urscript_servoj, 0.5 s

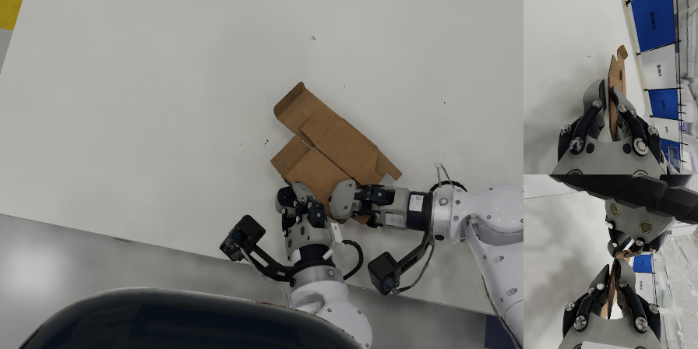R joints -48 -55 40 -58 -141 8 -67, 394 -107 90, 4 96 -29, 26 27 93, 9. L joints 66 -103 -26 -64 -18 21 76, 405 -44 96, 89 26 -37, 44 -36 82, 7. Camera 213 -16 1065, 21 3 -98, 13 -99 0
servoj([-0.8450, -0.9551, 0.6968, -1.0125, -2.4663, 0.1370, -1.1731]) # right
rq_move(236) # right
servoj([1.1489, -1.8013, -0.4524, -1.1174, -0.3149, 0.3714, 1.3208]) # left
rq_move(239) # left

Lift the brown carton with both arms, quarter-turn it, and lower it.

servoj([-0.8026, -1.0860, 0.6583, -0.7368, -2.4914, 0.2741, -1.2342]) # right
rq_move(255) # right
servoj([1.1156, -1.8632, -0.4496, -0.8680, -0.2943, 0.2155, 1.2832]) # left
rq_move(255) # left
